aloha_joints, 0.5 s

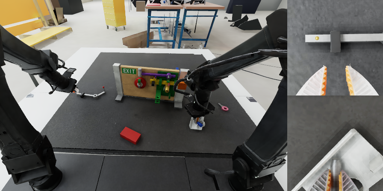R joints 20 98 50 -45 7 -2, 251 -234 28, -1 -12 -99, 29 -95 11, 9. L joints 19 103 59 -19 13 26, 398 370 71, 49 -9 -87, -19 -98 -1, 18. Camera -123 -2 487, 76 2 -65, 2 -100 0
[0.331, 1.790, 1.023, -0.324, 0.234, 0.445, 0.20, 0.342, 1.712, 0.867, -0.779, 0.115, -0.043, 0.10]

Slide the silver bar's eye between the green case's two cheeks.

[0.331, 1.790, 1.023, -0.324, 0.234, 0.445, 0.20, 0.309, 1.603, 0.922, -0.919, 0.106, -0.068, 0.00]
